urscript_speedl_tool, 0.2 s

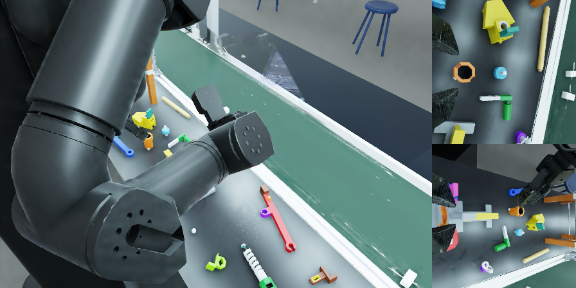R -54 560 590, -41 71 57, 81 0 58, 26. L -241 648 785, 35 84 41, 76 0 -65, 50. Camera 717, 0 66 75, 100 0 0

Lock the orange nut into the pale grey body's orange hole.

speedl(in_tool([0.000, 0.000, 0.000, 0.00, 0.00, 0.00]), a=5) # right
rq_move(189) # right
speedl(in_tool([0.002, 0.003, 0.036, 0.01, 0.02, -0.05]), a=5) # left
rq_move(121) # left
